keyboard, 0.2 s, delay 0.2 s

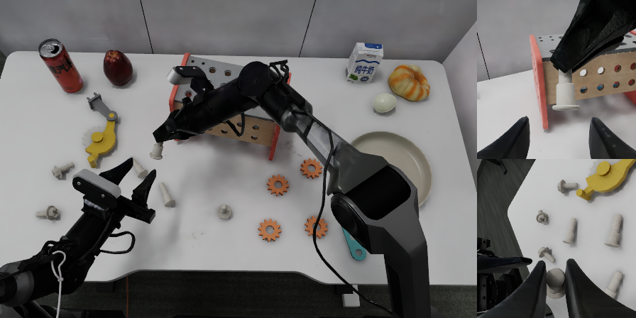R -125 651 346, -81 57 -13, 41 71 58, 12. L -166 672 278, 42 24 87, 90 1 -44, 42. Camera 851, 2 91 41, 100 -3 0

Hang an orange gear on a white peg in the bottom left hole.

R> x12 L> x1
